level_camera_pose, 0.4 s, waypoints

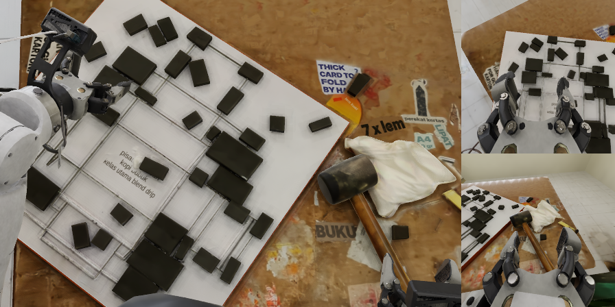R 268 837 86, 9 26 96, 100 1 -10, 78. L -202 835 379, 40 63 66, 86 -2 -50, 78. Camera 981, 0 96 28, 100 0 0
R567709272509526596600501490078 L450709345540563566586498450078

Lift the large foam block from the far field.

R549715284472529592596500529065 L468718351511578561599499484038
